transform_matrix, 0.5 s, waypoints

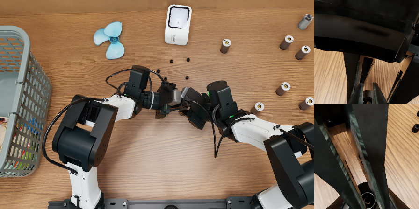R 320 -36 46, 37 64 -67, 87 -49 1, 30. L 321 -35 68, -6 -94 -34, -100 5 2, 7. Camera 33 29 902, 33 3 -94, -1 -100 -4
right matrix: 0.321 0.872 0.369 0.320 0.590 -0.489 0.642 -0.036 0.740 0.011 -0.672 0.046; gripper: 0.030
left matrix: 0.004 -0.998 -0.058 0.321 -0.339 0.053 -0.939 -0.035 0.941 0.024 -0.339 0.068; gripper: 0.007

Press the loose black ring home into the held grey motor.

right matrix: 0.326 0.870 0.369 0.320 0.587 -0.492 0.642 -0.035 0.741 0.007 -0.672 0.052; gripper: 0.018
left matrix: 0.006 -0.998 -0.055 0.321 -0.351 0.049 -0.935 -0.023 0.936 0.025 -0.350 0.099; gripper: 0.013
